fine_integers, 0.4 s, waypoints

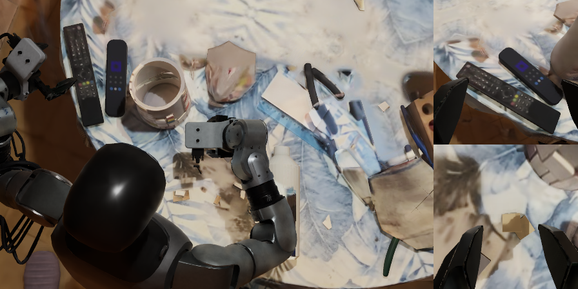R 246 -25 34, -6 45 -89, 90 41 15, 49. L 223 281 164, 74 -30 -60, -37 -93 1, 82. Camera 31 -146 1291, 16 8 -98, 44 -90 0
24564,-2475,3396,-14791,-23723,-5193,4881,22305,28054,16351,26124,-5010,13103,8180

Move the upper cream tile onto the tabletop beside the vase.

25097,-2182,2535,-14671,-23766,-5191,2940,22305,28055,16355,26125,-5012,13104,8180
